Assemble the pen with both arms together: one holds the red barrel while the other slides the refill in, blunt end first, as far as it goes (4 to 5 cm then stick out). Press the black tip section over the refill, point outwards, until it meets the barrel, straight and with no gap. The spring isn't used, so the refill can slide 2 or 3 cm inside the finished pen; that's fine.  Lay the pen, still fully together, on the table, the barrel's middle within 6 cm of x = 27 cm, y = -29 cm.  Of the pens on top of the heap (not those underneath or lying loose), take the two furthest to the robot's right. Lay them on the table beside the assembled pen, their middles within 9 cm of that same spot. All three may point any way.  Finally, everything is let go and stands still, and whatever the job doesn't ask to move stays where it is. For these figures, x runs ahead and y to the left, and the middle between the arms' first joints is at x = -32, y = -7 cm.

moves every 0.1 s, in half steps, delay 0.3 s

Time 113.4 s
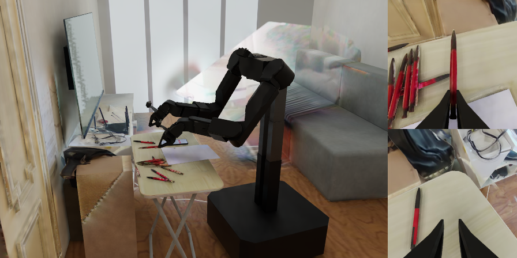C520 R432679757437575517526500597019e522664788 L450685691432572508510498600008e545644643

L462508569500530506492
L463512548499518504492
L466516541497508501492
L481530529
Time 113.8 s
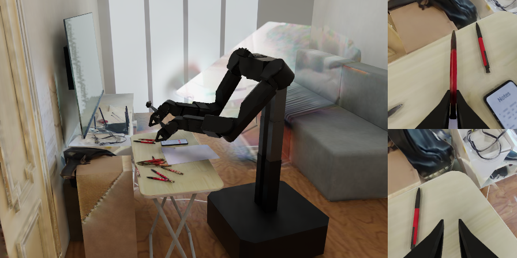C520 R432679757437575517526500597019e522664788 L444686714433569527536498593008e537643654

L488538510
L491538488
L495540483
L496526492
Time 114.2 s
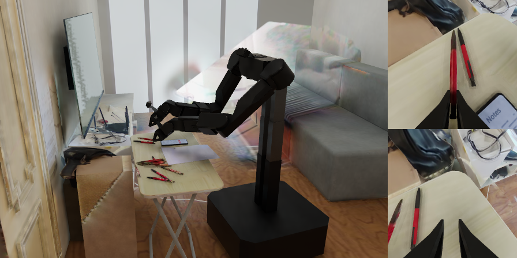C520 R432679757437575517526500597019e522664788 L440691723434567533543498590008e532640662

L497518501
L499510502
L500506500
hold
